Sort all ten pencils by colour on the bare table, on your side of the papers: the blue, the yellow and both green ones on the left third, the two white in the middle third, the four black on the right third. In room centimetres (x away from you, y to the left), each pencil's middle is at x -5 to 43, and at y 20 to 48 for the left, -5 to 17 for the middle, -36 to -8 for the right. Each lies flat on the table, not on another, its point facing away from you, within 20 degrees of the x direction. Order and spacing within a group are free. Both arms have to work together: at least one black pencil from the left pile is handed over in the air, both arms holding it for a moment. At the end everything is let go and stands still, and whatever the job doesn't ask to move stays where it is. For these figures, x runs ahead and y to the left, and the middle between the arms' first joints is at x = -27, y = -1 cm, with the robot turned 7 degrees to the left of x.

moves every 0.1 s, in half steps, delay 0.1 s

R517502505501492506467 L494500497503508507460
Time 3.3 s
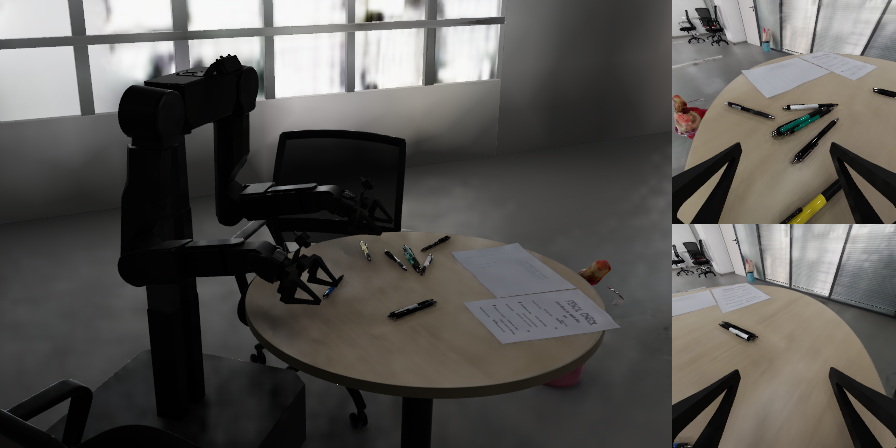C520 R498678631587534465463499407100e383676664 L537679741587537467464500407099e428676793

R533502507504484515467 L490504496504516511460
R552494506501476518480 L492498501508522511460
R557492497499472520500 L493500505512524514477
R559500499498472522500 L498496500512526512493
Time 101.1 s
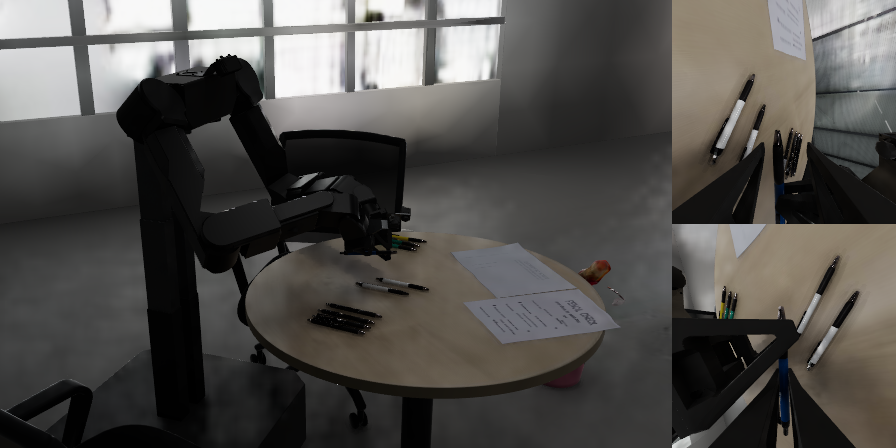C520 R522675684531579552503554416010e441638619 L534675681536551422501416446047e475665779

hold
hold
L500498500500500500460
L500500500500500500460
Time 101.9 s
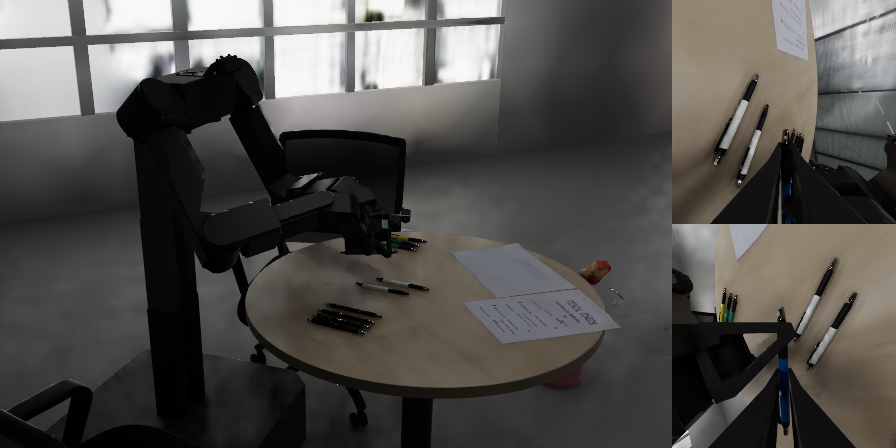C520 R522675683532579552503554416010e441638619 L534676681537552423502416445009e475665779

R498504500 L498498498498500500492
R498504500
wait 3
R498502500500500502514 L500498500500500500506
R500502498500500500511
R500500498500500500507
R498502498
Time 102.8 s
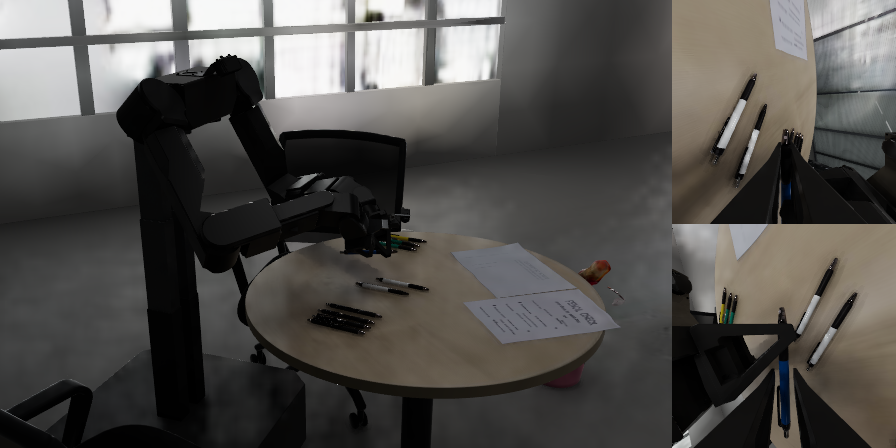C520 R522675683532579552503554416021e441638619 L534675681537551422502416446009e475666779

L504502503
hold
R500480488 L504512515
R499462480 L505522529
R492452464 L510528550512504502500
R482450447 L521530570524506502500
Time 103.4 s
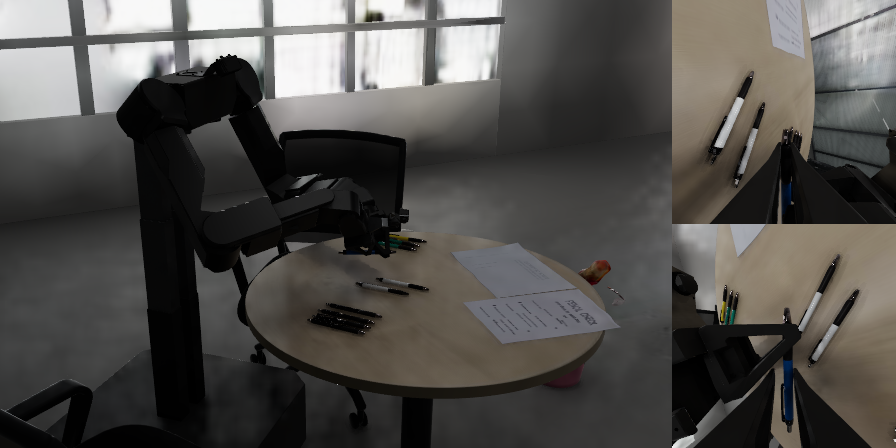C520 R521671683530579553503555416021e439636617 L532677682534552422501416445010e475665781

R464472431490502496522 L533518582529508497500
R453492430480502497522 L536502577528512492500
R454498446482500499512 L538492567522510489500
R449508449480500501500 L536498569524510492500
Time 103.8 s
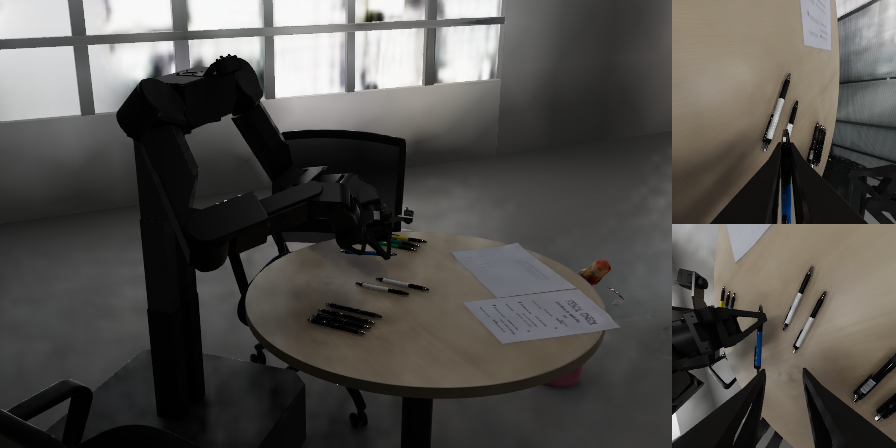C520 R515667671532582546503548412042e433632610 L536682696528565430497427431010e481660791

R446516445474500500500 L531502570525510494500
R440520444474498500500 L537500573524510492500e529460545
R449520453471500501500e463488476 L540500579526510490500
R457520465471500501500e480490487 L538504581528510492500
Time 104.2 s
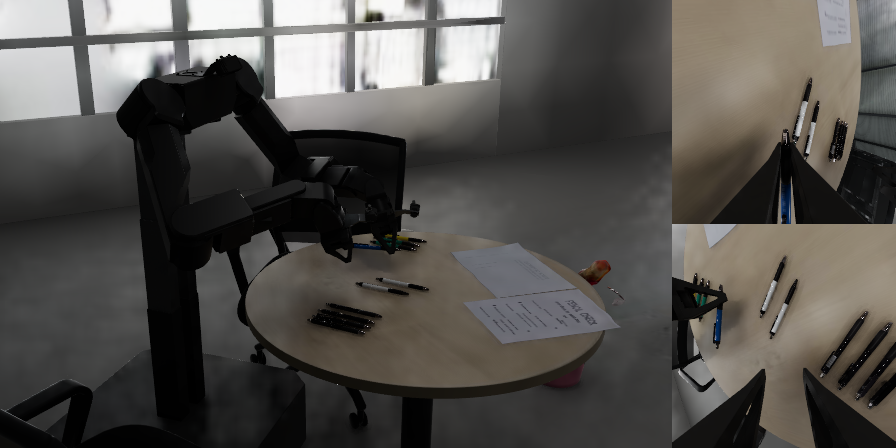C520 R507670661534590529502530405042e428628605 L538685708523575438488439422010e486653800

R466514484480496501500 L539500575524508492500
R469514477469498501500 L540500579528508490500
R476512472464500500500 L535508583534512489500
R480508485470498499500 L536506577535514485500
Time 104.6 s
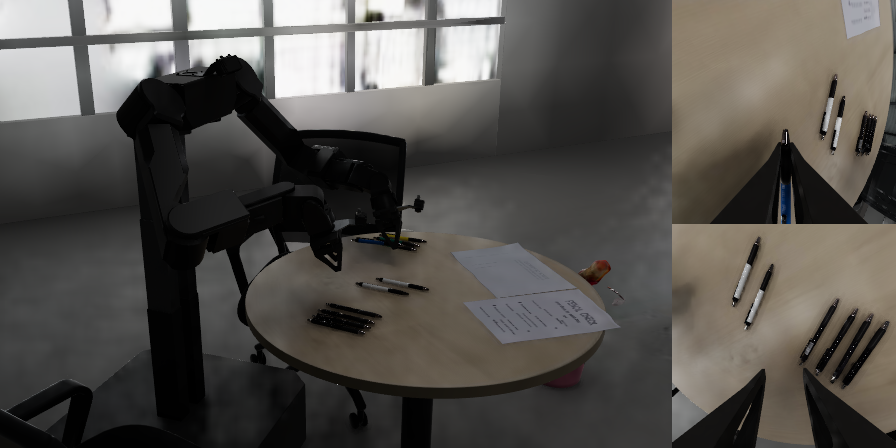C520 R502673658534594511503510401042e427627604 L541686720521584450477455414010e490645807

R482508485478498500500 L537506571535514485500
R485506492488498502500 L528510555534516487500
R493500493e506478491 L527510549535514485500
R499494494e506476491 L524510540535514485500
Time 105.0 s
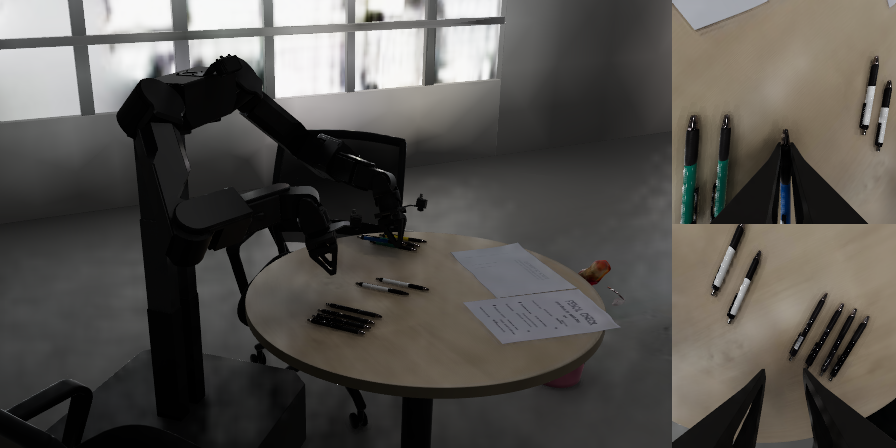C520 R500675657534594502504500400042e430625604 L544690729524592467463478410010e495638810

R498494489 L523510536533514485500
R494498487 L522508528527510486500e513486494
R492500487 L519508523520506489500e509492495
R495500491 L514510514509502495500
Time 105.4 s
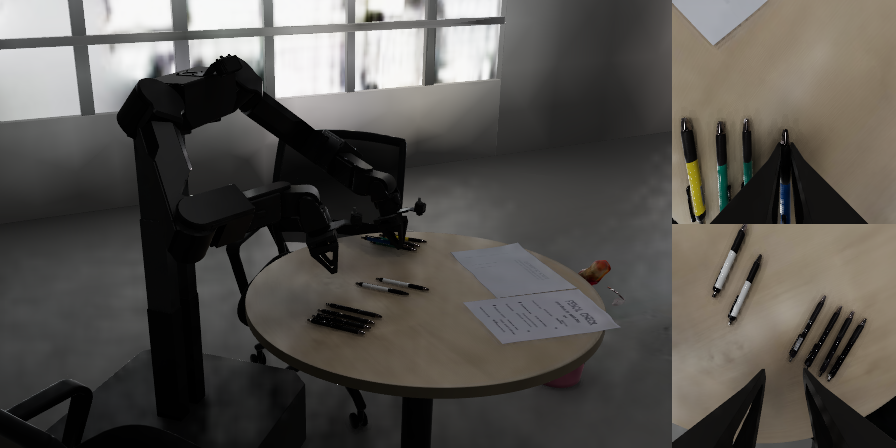C520 R500674656534594501504499400042e431623604 L546692733529594482454497411010e498635808

R496500497 L511510510505502497500
Re505486495 L515504508
Re505484495 L513506508
R503496494 L511508506
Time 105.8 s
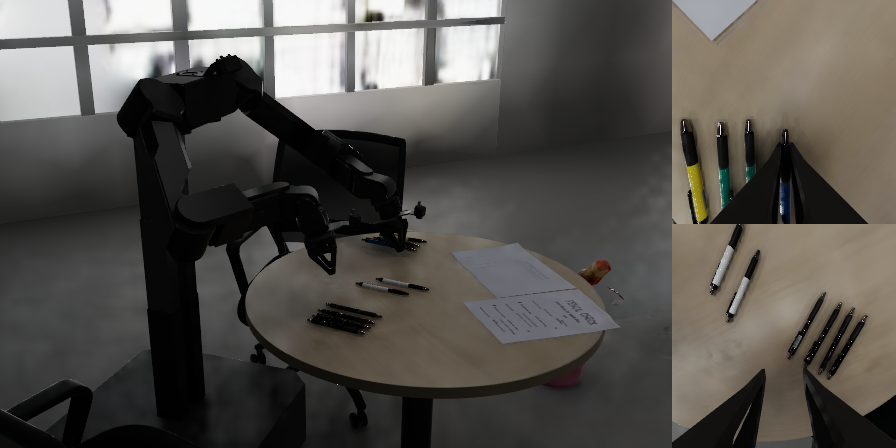C520 R499675656533594501504500400042e431622603 L546695734530594483453499412010e498635808

L509508506
L506506503
L502504500
hold
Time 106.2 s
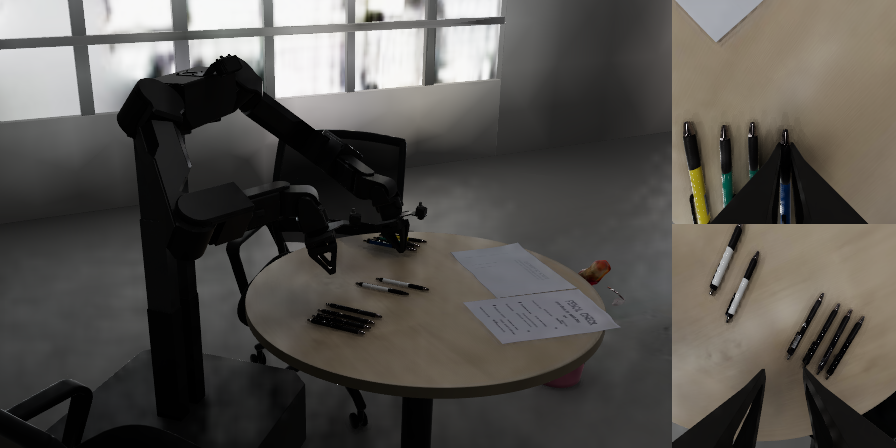C520 R500674656534594501504499400042e431621603 L547695734530594483453499412010e498635808

hold
L502502500502498500514
L502502502502498500514
L504500501500500498510
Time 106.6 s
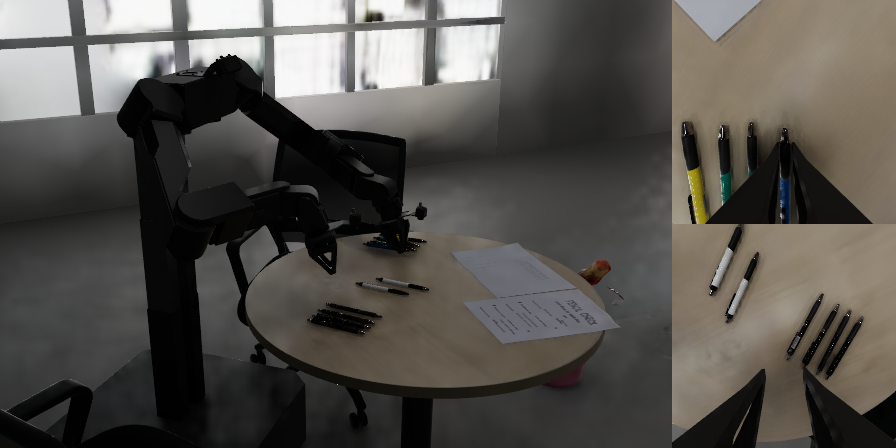C520 R500674656534594501504499400042e431621603 L547695734530594483454499411021e498635808

L504500501
L503500505
hold
hold
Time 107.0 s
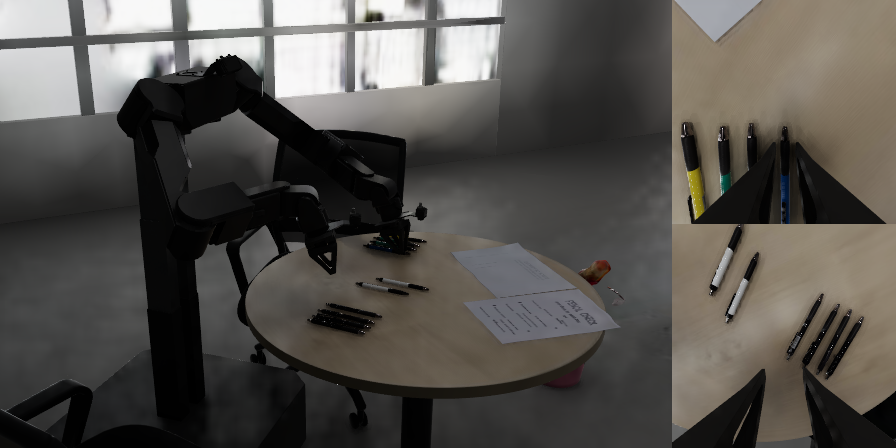C520 R500674656534594501504499400042e431621603 L547695734530594484454500411022e498635808

hold
L502472502
L502446502
L498424500
L503410507499502494500
L491418517499502496520
